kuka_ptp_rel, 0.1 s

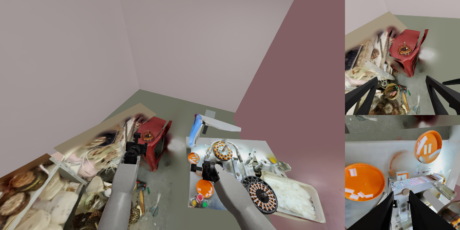R joints 7 -20 23 107 75 -38 72, 445 -158 89, 33 -4 -94, 92 -18 34, 29. L joints -5 9 0 -97 0 40 0, 608 297 144, 79 10 -60, 0 -99 -16, 89. Torso joints -100. Base. Camera 158 59 868, 72 0 -70, 0 -100 0

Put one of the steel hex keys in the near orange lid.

R: PTP_REL {A1 0.07, A2 0.17, A3 0.05, A4 0.00, A5 0.10, A6 0.00, A7 3.17}
R: GRIP(30.1)
